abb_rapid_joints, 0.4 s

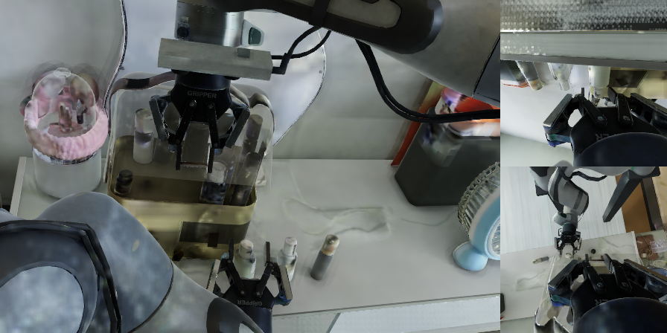R joints 137 -53 -95 -91 -36 80 54, 518 -124 266, -38 4 -92, 14 99 -2, 41. L joints -33 63 -32 -106 154 73 -149, 500 -237 89, 96 -16 23, 17 98 -3, 58. Camera -3 -3 751, 70 -28 -66, -20 -96 19
T_ROB_R: MoveAbsJ [136.5,-52.6,-95.0,-91.1,-35.5,80.5,53.6], vmax, fine, tool0;
T_ROB_R: g_MoveTo 41.1;
T_ROB_L: MoveAbsJ [-33.3,63.5,-31.5,-105.9,153.5,73.3,-149.2], vmax, fine, tool0;
T_ROB_L: g_MoveTo 58.1;

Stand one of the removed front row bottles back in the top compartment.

T_ROB_R: MoveAbsJ [136.2,-52.8,-94.7,-91.2,-35.7,81.0,53.1], vmax, fine, tool0;
T_ROB_R: g_MoveTo 0.4;
T_ROB_L: MoveAbsJ [-33.9,63.7,-30.9,-105.4,151.7,74.1,-151.2], vmax, fine, tool0;
T_ROB_L: g_MoveTo 17.8;
